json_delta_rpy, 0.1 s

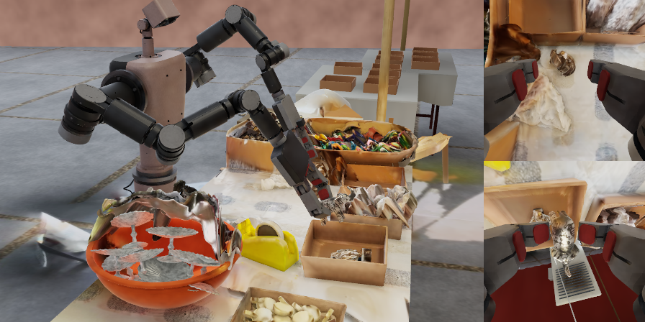R 676 -166 138, 52 24 -82, -8 97 23, 25. L 521 259 126, 47 2 -88, 4 -100 0, 106. Camera 951 -1677 846, -32 88 -34, 94 34 0

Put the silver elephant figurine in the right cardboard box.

{"right": {"position": {"x": 0.4, "y": 0.3, "z": -5.8}, "grip": 0.02}}
